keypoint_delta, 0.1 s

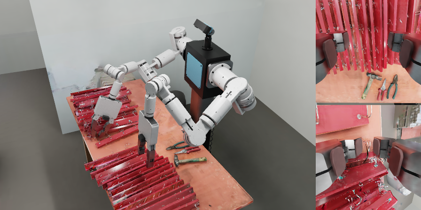R -417 1257 1470, -41 87 -28, -84 -48 -25, 35. L -70 1134 1127, -9 99 -6, -42 2 91, 101. Camera 1298, 0 56 83, 100 0 0

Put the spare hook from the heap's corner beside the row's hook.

R499502500496497498504502500 L498501503500499497497500506
